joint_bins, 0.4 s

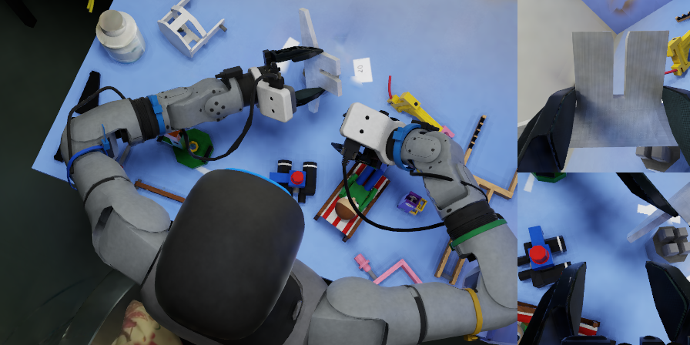R joints -55 -67 52 -13 42 18 44, 275 -60 139, 14 72 -68, 98 -3 18, 44. L joints -45 56 -57 -5 -12 -6 2, 343 10 161, 62 -78 -10, -57 -36 -74, 60. Camera -14 -32 1008, 20 8 -98, 36 -93 0

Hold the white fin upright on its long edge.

185 136 111 135 166 77 87 140 128 128 128 127 128 128 128 60
